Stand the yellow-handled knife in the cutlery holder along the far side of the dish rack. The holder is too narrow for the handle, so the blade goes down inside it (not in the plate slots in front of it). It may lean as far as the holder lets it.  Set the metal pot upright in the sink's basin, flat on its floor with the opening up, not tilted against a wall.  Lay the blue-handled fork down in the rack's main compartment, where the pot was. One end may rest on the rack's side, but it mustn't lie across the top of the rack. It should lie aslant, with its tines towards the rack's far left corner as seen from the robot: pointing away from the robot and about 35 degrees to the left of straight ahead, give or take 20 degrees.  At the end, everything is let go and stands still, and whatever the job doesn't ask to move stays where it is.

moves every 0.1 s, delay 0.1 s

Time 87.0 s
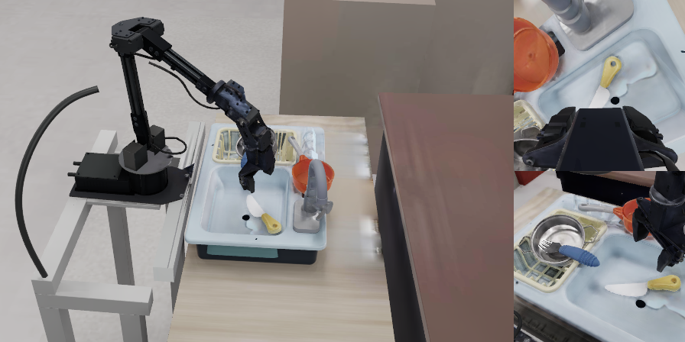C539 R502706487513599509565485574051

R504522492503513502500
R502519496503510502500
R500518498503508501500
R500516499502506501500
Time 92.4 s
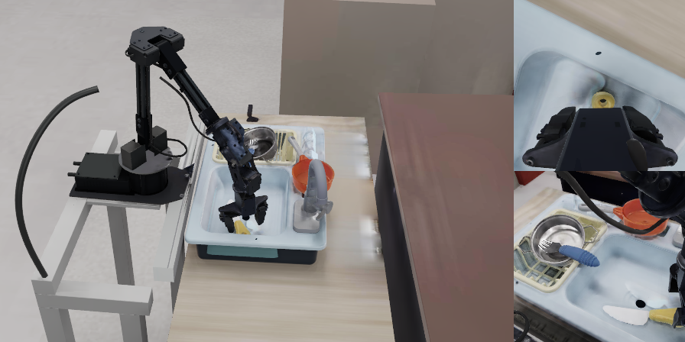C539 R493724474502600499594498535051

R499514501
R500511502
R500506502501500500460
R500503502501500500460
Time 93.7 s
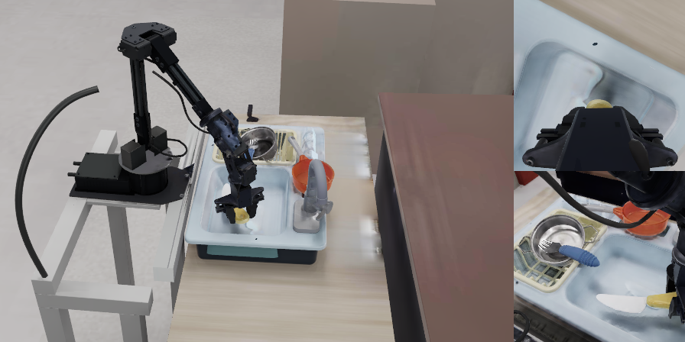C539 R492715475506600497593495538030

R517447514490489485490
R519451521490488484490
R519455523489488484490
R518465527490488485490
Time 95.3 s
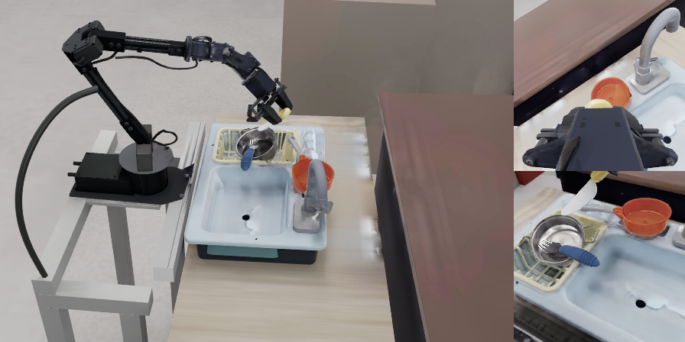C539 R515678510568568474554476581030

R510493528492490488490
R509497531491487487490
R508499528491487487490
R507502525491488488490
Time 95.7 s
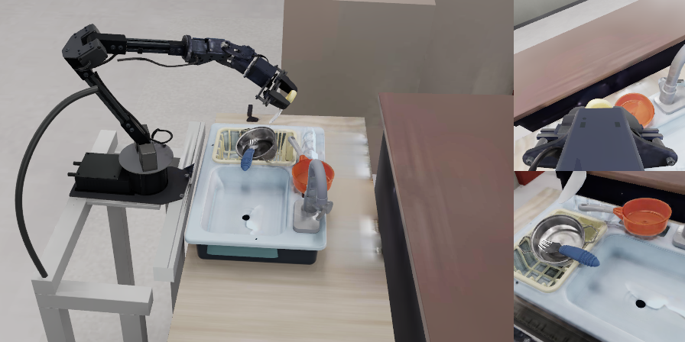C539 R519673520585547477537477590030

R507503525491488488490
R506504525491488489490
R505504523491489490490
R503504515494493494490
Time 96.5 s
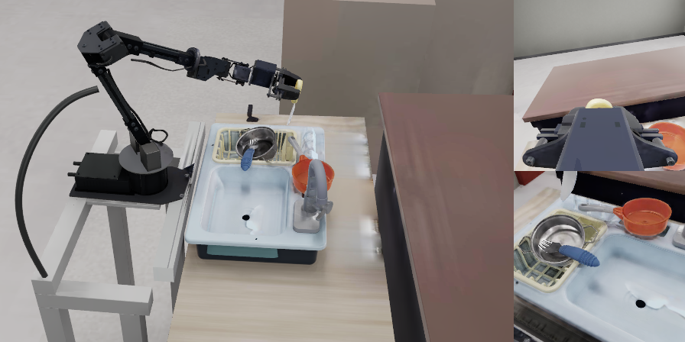C539 R524676532597521490513488598030

R501508505498497497490
R501508505497497497490
R501508504497497498490
R500507504498498498490
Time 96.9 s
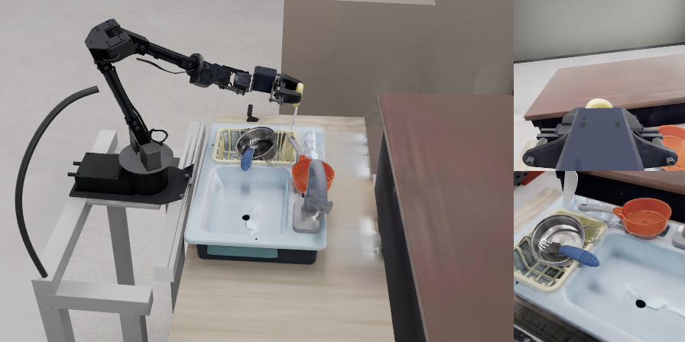C539 R524679534598517494508490599030

R500504502
R500502502
R500500502
hold
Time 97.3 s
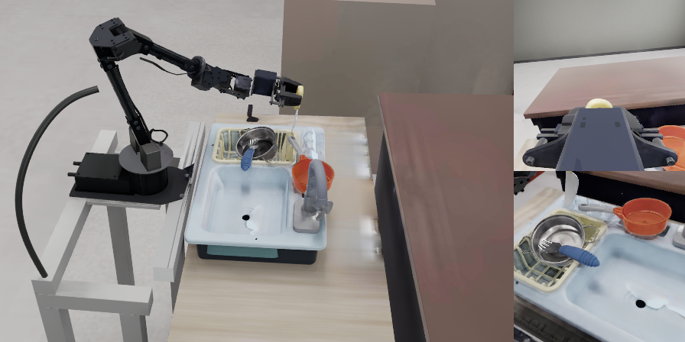C539 R524680534598516493508491599030

R499500502
R499500502
hold
hold
hold
R500500502
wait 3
R499503501499499502490
R499506500499499504490
R499513501499499504490
R499518501
R499514500
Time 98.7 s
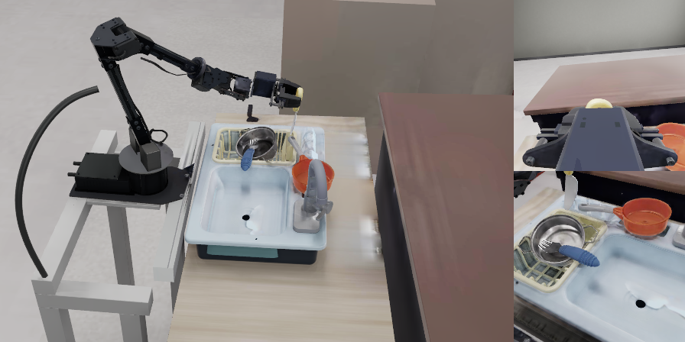C539 R524684534598519495507492599030

R498511501
R498511502
R498513502
R498509501
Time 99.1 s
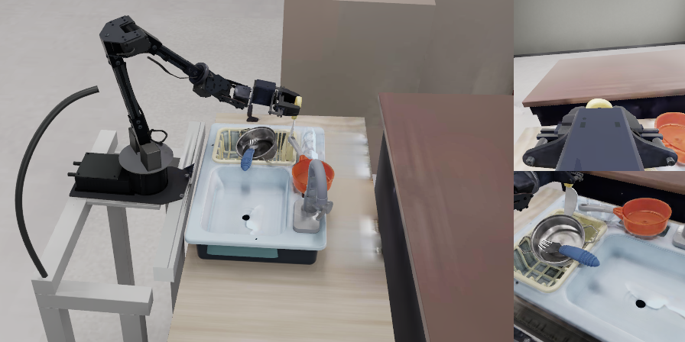C539 R524688535598520494507492599030

R498507501
R499507501
R499508501
R499507501
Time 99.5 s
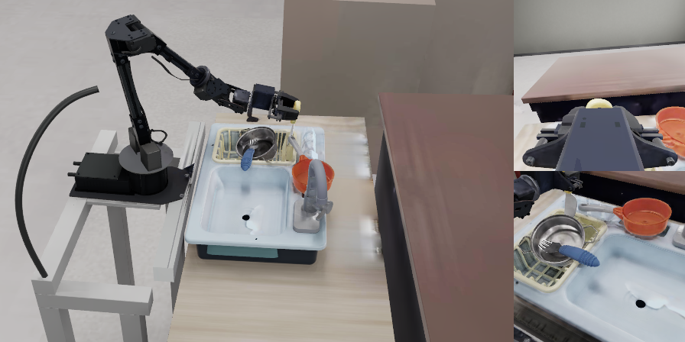C539 R523691535598520494507492599030

R499505501
R499504501
R499503501
hold
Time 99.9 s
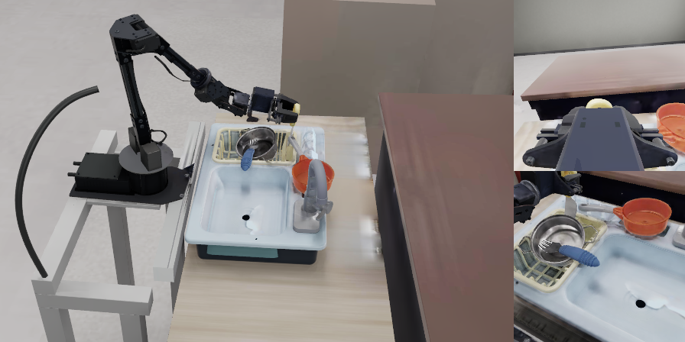C539 R523692535598520494507493599030

hold
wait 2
R500501500500500500517
R500500500500500500517
R500500500500500500515
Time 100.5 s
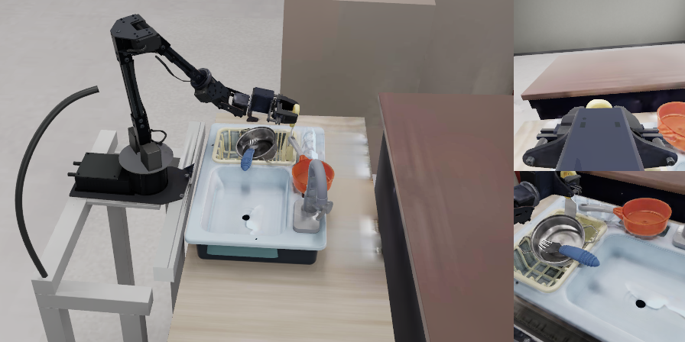C539 R523692535598520494507493599044

hold
hold
hold
hold
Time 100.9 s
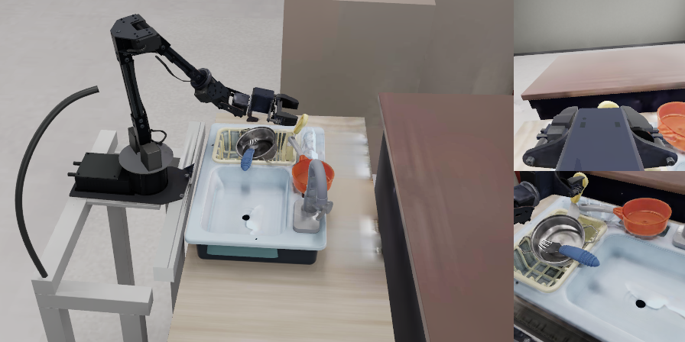C539 R523692535598520494507493599047

R490495499
R479489497
R480491499503502505500
R486491502506504508500
R490496505507505512496
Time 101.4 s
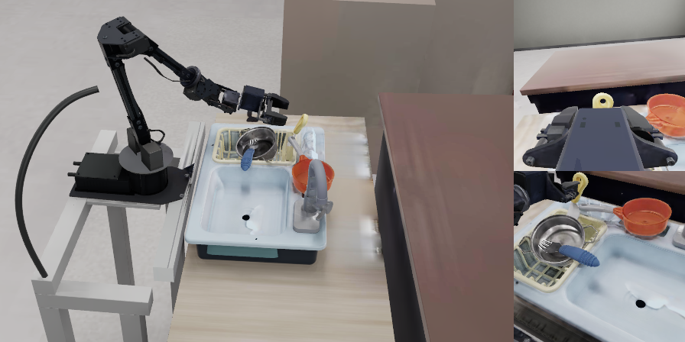C539 R515693534595529490513492599047

R492496506508506512500
R494495507509506512494
R495495507509505513500
R495494507509505512495
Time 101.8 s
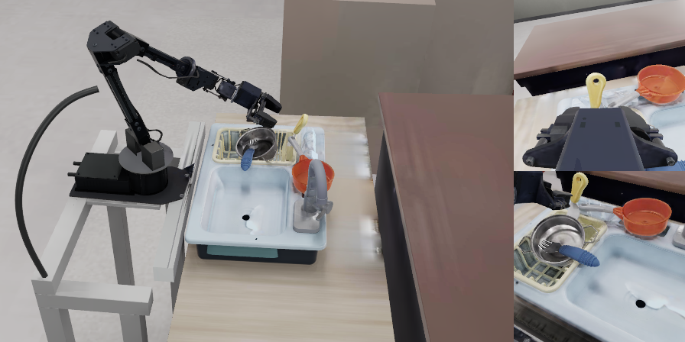C539 R511695535584551484526488596040

R495493507509506512500
R496494507509506512500
R496495506510506512500
R497496504509507512495
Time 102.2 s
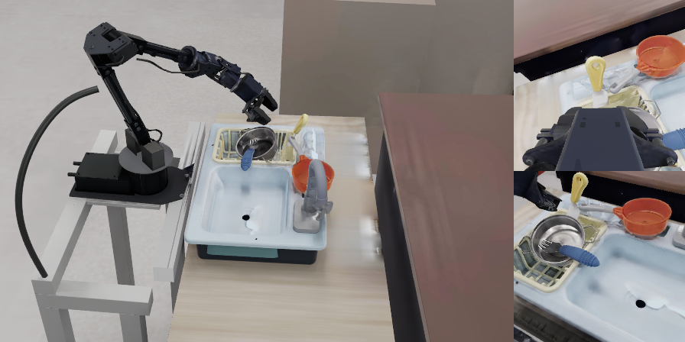C539 R508696538570570486536483592037

R498497503508508512495
R500499501508508513500
R500502500508507514500
R501503499508508513500
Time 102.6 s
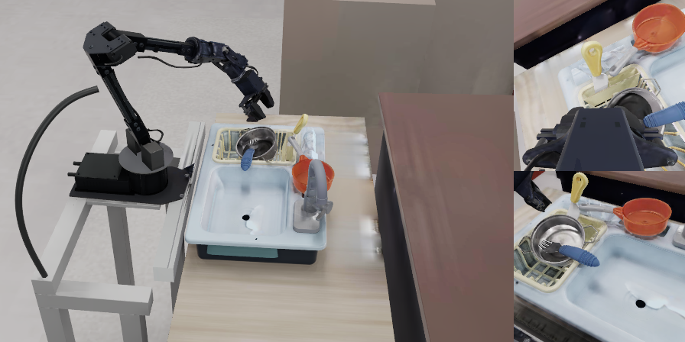C539 R506696539554583489548480585033

R502505499507508514500
R503505499506507513500
R504505498506507511500
R504503498505505508500
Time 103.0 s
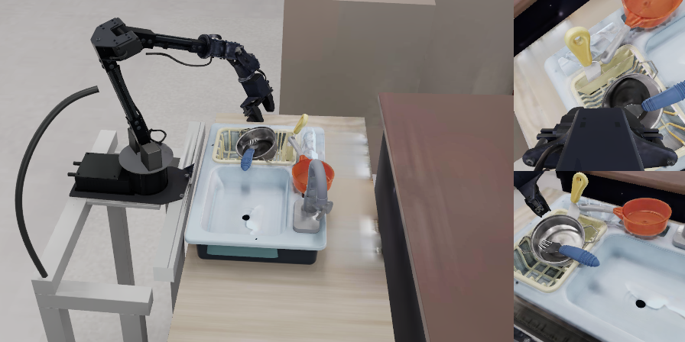C539 R505700539536593493560483578033

R505503498505505508500
R504504499506506510500
R504504498505505509500
R504500498502502503500
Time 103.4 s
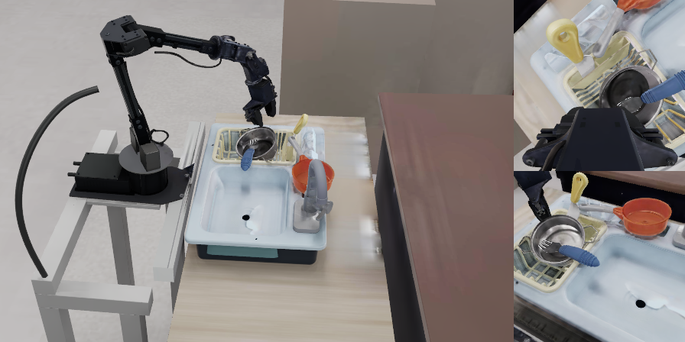C539 R505702539522598497567487573033

R504498499
R504497499
R504497499
R503497500
R503497500
R504497499
R504497499
R503497500
R503497500
R504497499
R504497499
R503497500
R505506499
R508514499
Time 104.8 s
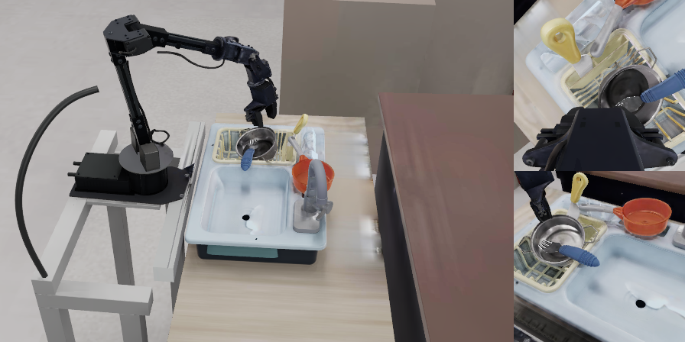C539 R505703539521598497567488573033

R507517498
R507516497
R504512497
R504508497
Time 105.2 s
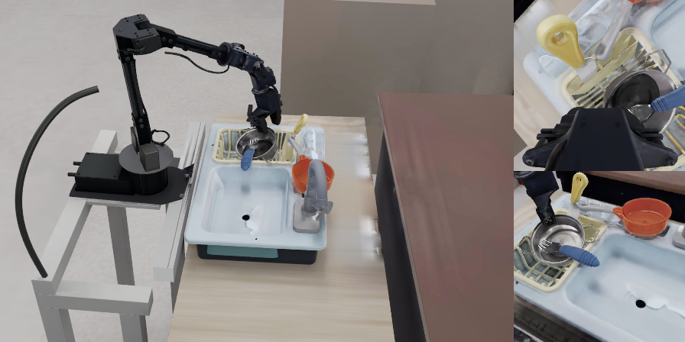C539 R508709540521598498567487573033

R503504497501501500467
R502502497501501500467
R502501497500501499481
R503499498500500499494
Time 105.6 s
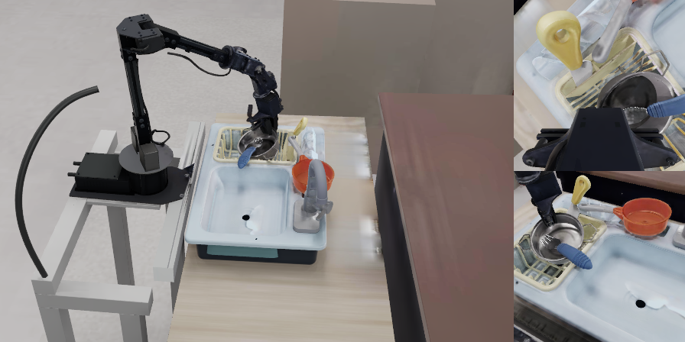C539 R508710539521598497568488572006

R503499499501500499494
R502499499501501499494
R501492499498500506494
R499485498495500514494
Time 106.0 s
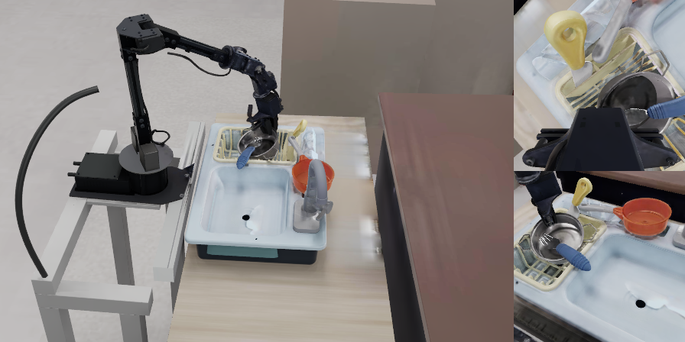C539 R507710539517598496568491573006

R501481498494500516494
R504478499495500514494
R503478496496500513494
R502478493496500512494
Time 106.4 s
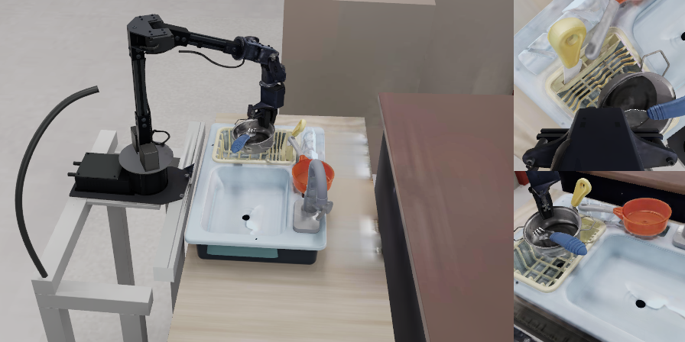C539 R506704538495599487567513573006

R502484479498501506494
R502489468
R501492469
R499495470
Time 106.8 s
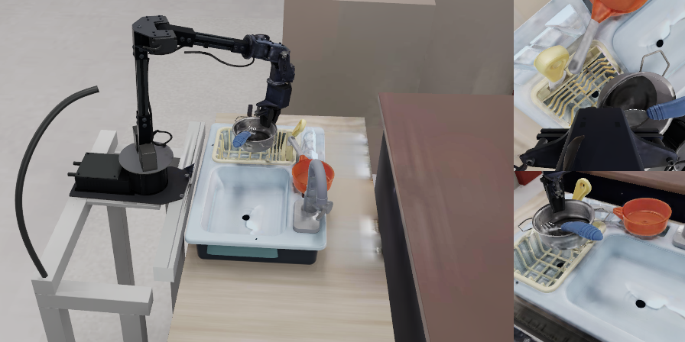C539 R506700530485598484566522572006

R498498465
R498499466
R499499466
R498499464
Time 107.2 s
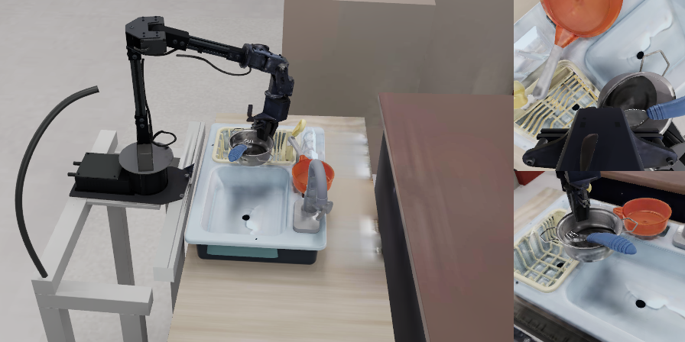C539 R504701517483597484565523572006

R498499466
R498505468
R498511467
R498508476
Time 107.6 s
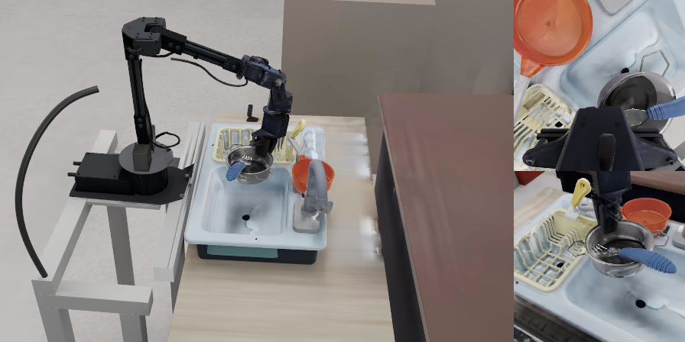C539 R503704504484598485566522572006

R499517486
R500528490
R498527490
R499524492
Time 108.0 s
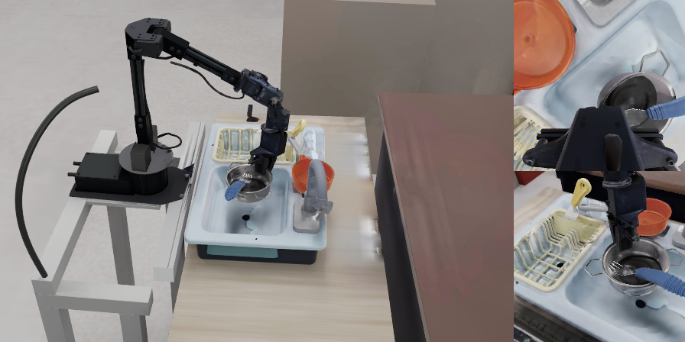C539 R503712500486598484567521571006

R500520494
R499518494
R499515494
R500509495
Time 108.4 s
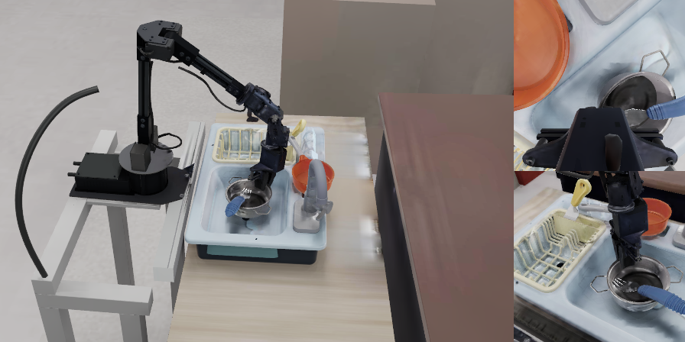C539 R503719499486598484566521572006

R500507496
R501507496
R500507496
R500507496
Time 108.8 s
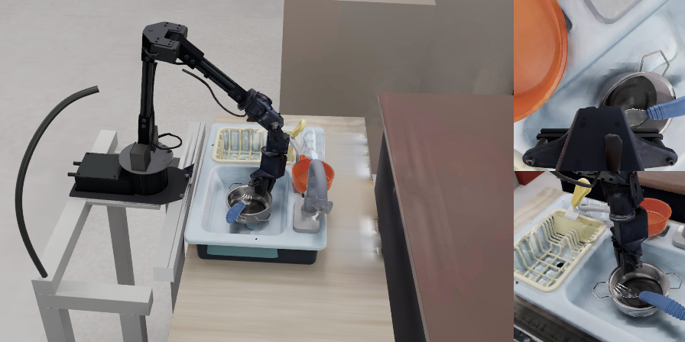C539 R503722499486598484566521572006

R500507497
R501506497
R501503497
R500503497
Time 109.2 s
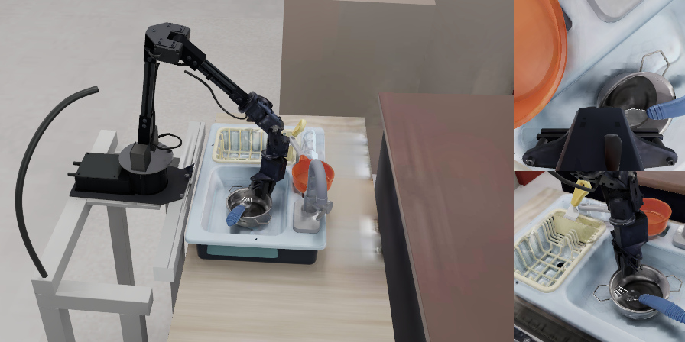C539 R503724498486598484566521572006

R501503497
R501503497
R501503497
R501503497
R501503497
R501503498
R500502498
R500502498
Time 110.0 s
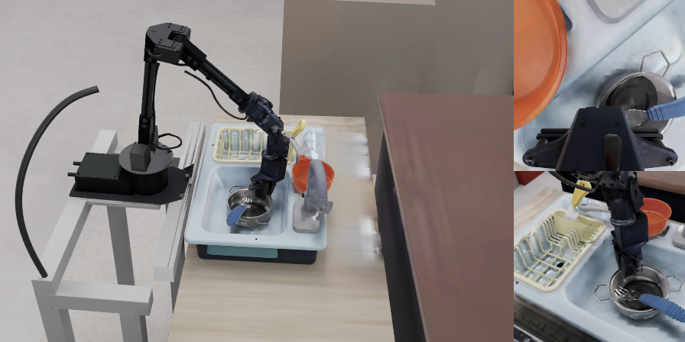C539 R503724498487598484566521572006

R500502498
R500502499
R500502499
R500502499
R500502499
R500502499
R500501499
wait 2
R500501499500500500518
R500501499500500500518
R498500499500501501513
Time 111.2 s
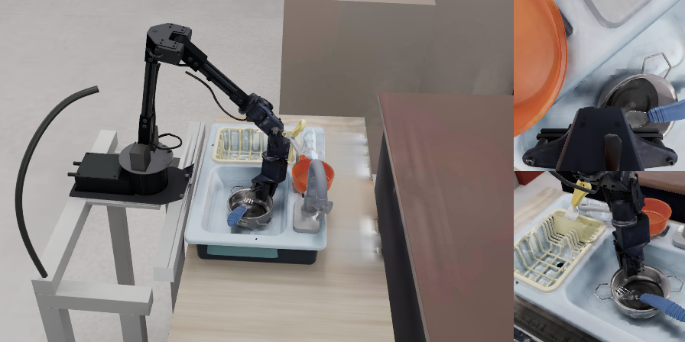C539 R504725498487598484566520572016

R499496501
R500496501
R500496501
R500495501
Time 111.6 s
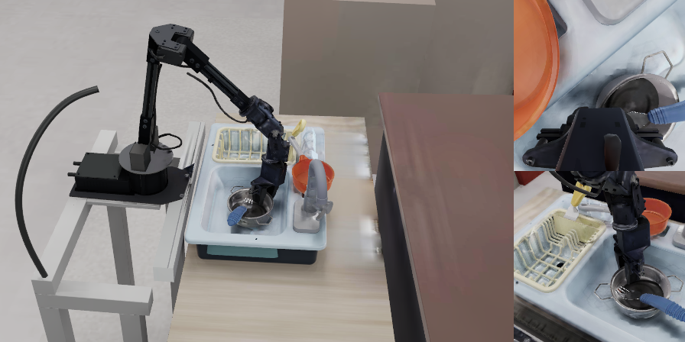C539 R503726497486598484566521572023

R502481503
R504467505
R503467503499505497500
R504470498497509494500
R499477495496513494508
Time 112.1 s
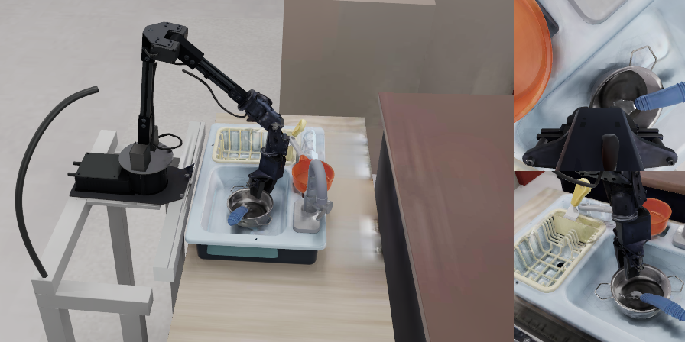C539 R502720497483597483569524568023

R497481492496515493508
R494483489495516493509
R493483489495516493505
R493484490495516493507
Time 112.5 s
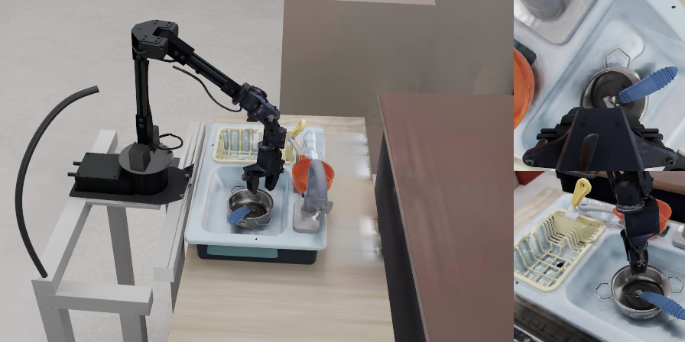C539 R501714493489597480586519547034

R492485490495516494505
R491487489495516494507
R491488489495517494505
R490490489495516494500
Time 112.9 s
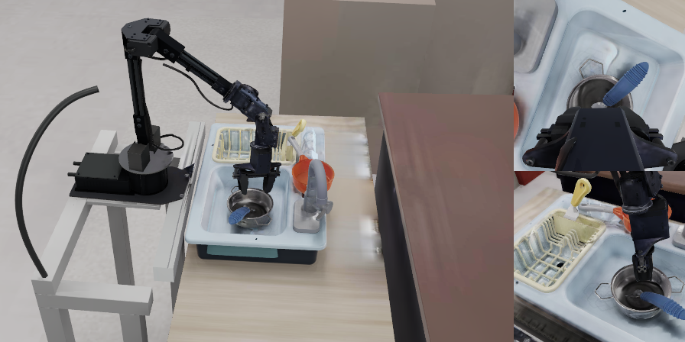C539 R498712488490597476595516525042

R490491489495516494500
R489493488495517495500
R491493487495516494500
R491495489495514494500
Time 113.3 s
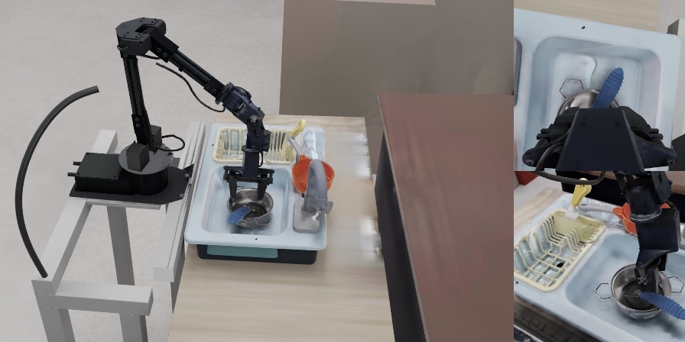C539 R493711482489595472599511497043

R492495491496513495500
R493495493497510496500
R496494496498505497500
R497494497498505497500
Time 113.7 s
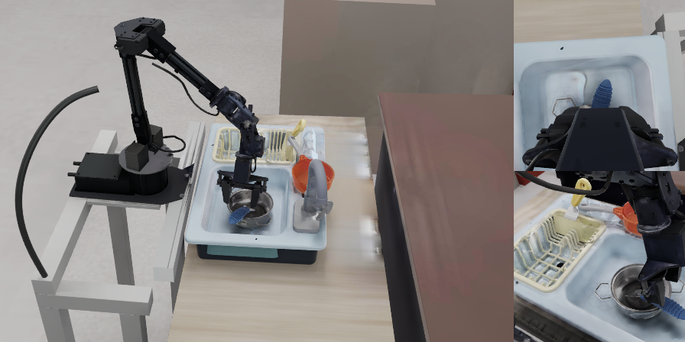C539 R491712479489594469598506483043

R497494496497507497500
R495495495497507497500
R495495495498507496500
R496494496498507497500
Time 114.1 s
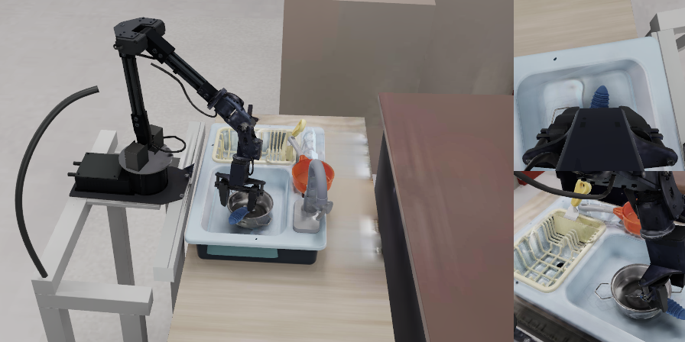C539 R489712477489594467596502473043

R498494498498503498500
R499494501
R499494501
R500494501
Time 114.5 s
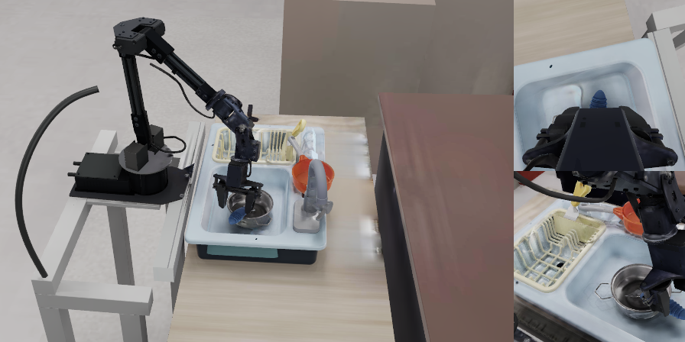C539 R489712476489594467596501471043

R500494501
R500493501
R500494501
R500494501
R500494501
R500494501
R500494501
R499495501
R500497501
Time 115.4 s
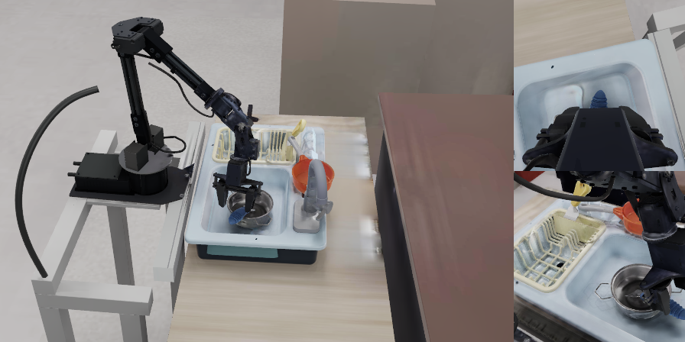C539 R489711476490594466596499471043

hold
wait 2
R501508501501502500500
R501517500500504500500
R500520500500504501500
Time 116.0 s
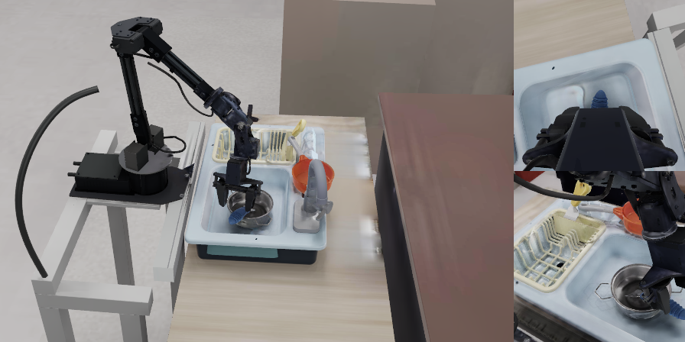C539 R489711476491593465595497468043

R500521501501503502500
R500516501
R499512501
R500507500500500501460
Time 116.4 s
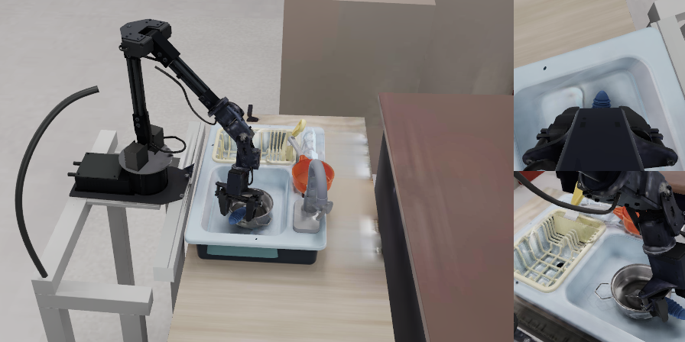C539 R489717475490593466593496464043

R499504501501500501460
R500503501501500501471
R500502501500500501476
R500502501500500501476
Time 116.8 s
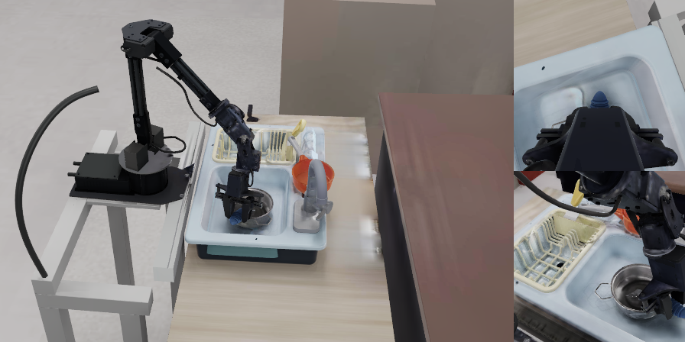C539 R489718475490593466593496463024

R499503501501500501476
R499495495
R499489489
R500471495501503500490
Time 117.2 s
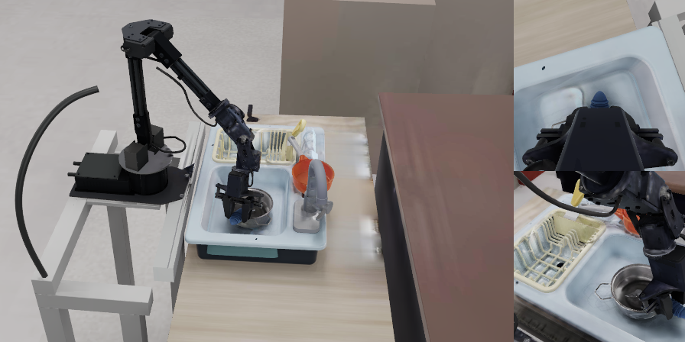C539 R489718475489593466593498464024

R499457504501507499490
R502462517501509496490
R502476528502511495490
R503485529502510496490
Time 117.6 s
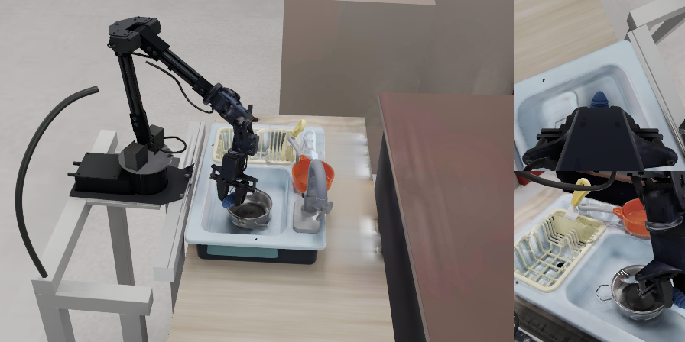C539 R486706479484594472587500450024

R502489531502508497490
R501492535502509498490
R500493537502508498490
R499496538503507498490
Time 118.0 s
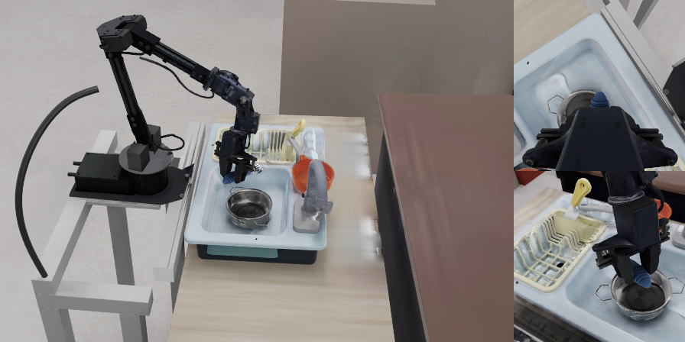C539 R487702492484596476578497437024

R499498539503507498490
R498499539502507498490
R498499527502504499490
R498500526502503499490
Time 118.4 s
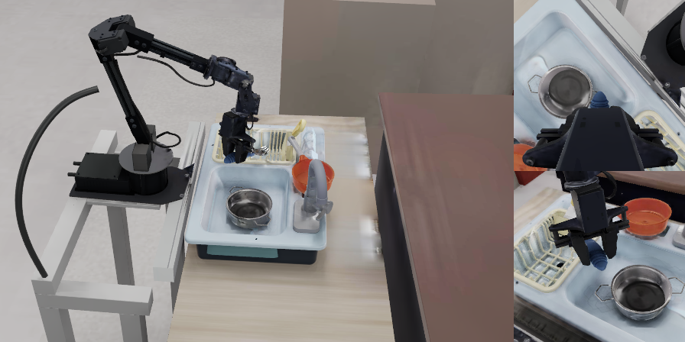C539 R487701506485597481570497429024

R497500533502507499490
R496500539503507499490
R497500526502503500490
R498506524501502500490
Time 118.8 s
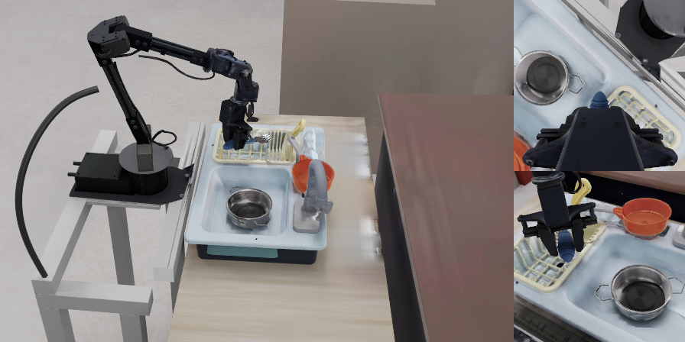C539 R486702518485598485562497422024

R498513530502506499490
R498514528502504500490
R498520516
R499525508
